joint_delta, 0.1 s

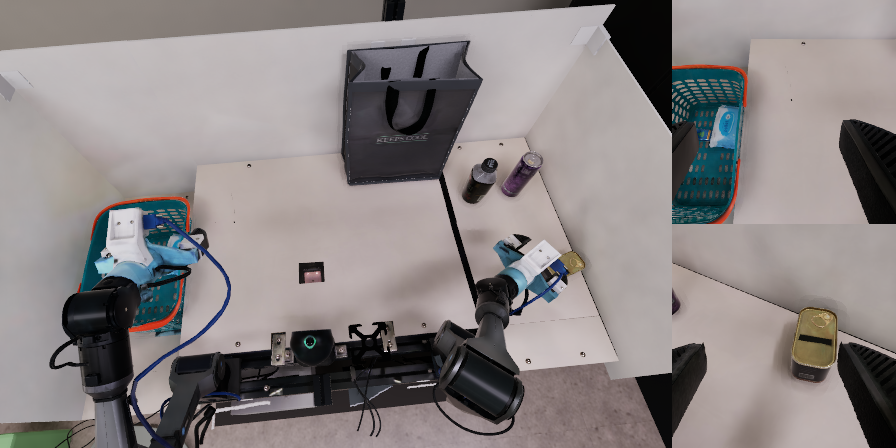R joints -39 59 -11 52 -25 -40, 176 -527 134, 46 -78 -43, -86 -51 1, 88. L joints 0 44 -68 0 70 0, 216 289 332, 75 0 -66, 0 -100 0, 94. Camera -108 -13 958, 46 -3 -89, -9 -100 -1

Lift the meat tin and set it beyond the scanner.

R528652517482308645497
